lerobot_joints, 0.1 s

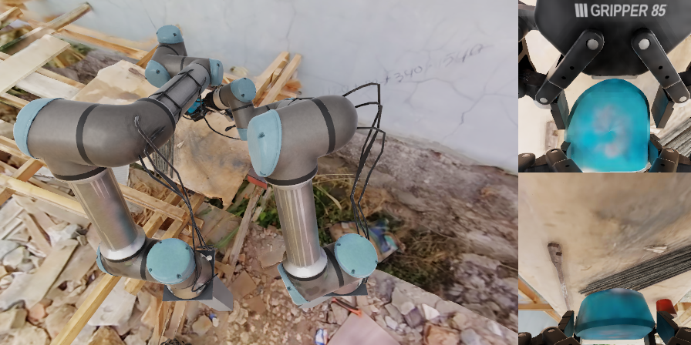R joints 109 -60 103 -175 -60 -29, 598 242 162, 38 66 -64, -86 50 0, 87. L joints 79 -72 93 -111 -90 -70, 612 266 155, -1 1 -100, -86 51 1, 76. Camera -178 -2 965, 51 1 -86, -2 -100 -2
{"right_j1.pos": 109.4, "right_j2.pos": -60.5, "right_j3.pos": 103.3, "right_j4.pos": -174.9, "right_j5.pos": -60.3, "right_j6.pos": -28.5, "right_grip.pos": 100, "left_j1.pos": 79.0, "left_j2.pos": -71.5, "left_j3.pos": 93.1, "left_j4.pos": -111.2, "left_j5.pos": -89.9, "left_j6.pos": -70.3, "left_grip.pos": 87}

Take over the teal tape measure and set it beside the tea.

{"right_j1.pos": 108.0, "right_j2.pos": -64.1, "right_j3.pos": 105.7, "right_j4.pos": -172.8, "right_j5.pos": -59.3, "right_j6.pos": -30.2, "right_grip.pos": 100, "left_j1.pos": 79.0, "left_j2.pos": -71.5, "left_j3.pos": 93.0, "left_j4.pos": -111.2, "left_j5.pos": -89.9, "left_j6.pos": -70.3, "left_grip.pos": 41}
